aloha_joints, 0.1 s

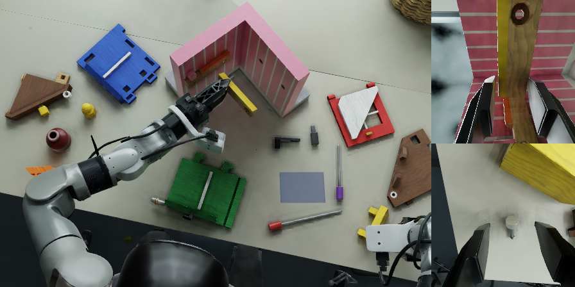R joints -11 -84 24 22 -14 -24 64, 193 -386 19, 3 -9 -100, 98 18 1, 47. L joints -49 48 -61 -6 28 16 6, 389 12 139, 78 -62 -7, -5 5 -100, 30. Camera 77 -32 936, 25 5 -97, 20 -98 0
[-0.857, 0.840, -1.063, -0.097, 0.488, 0.274, 0.098, 0.36, -0.184, -1.471, 0.411, 0.382, -0.242, -0.421, 1.112, 0.56]

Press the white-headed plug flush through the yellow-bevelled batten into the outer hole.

[-0.857, 0.840, -1.063, -0.097, 0.488, 0.274, 0.098, 0.00, -0.194, -1.455, 0.421, 0.398, -0.256, -0.430, 1.109, 0.57]
